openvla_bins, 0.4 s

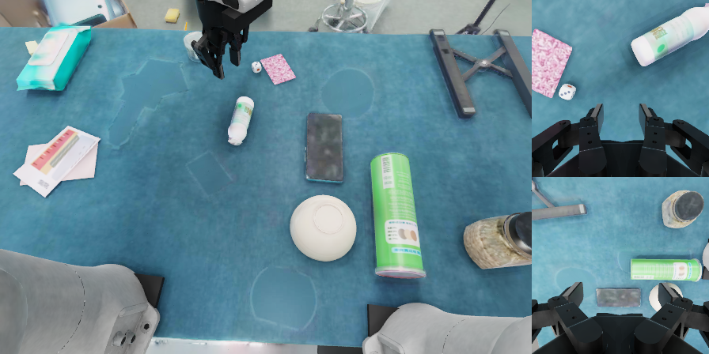R 279 -164 287, 0 42 91, -11 90 -42, 85. L -80 -233 581, -2 44 90, -62 70 -36, 41. Camera 493, 0 -43 -90

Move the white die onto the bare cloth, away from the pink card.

128 128 128 128 128 128 255 163 105 143 129 147 162 145
